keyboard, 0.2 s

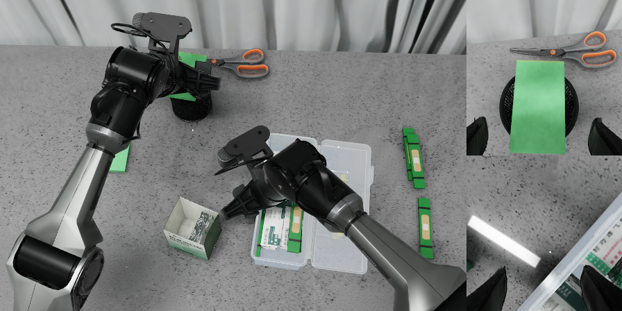R 25 801 327, -20 95 24, 84 4 55, 55. L -112 695 515, 12 75 65, 98 0 -19, 75. Camera 859, -2 89 45, 100 2 0

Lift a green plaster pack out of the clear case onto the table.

R> a1 f4 s1 i2 L> x1
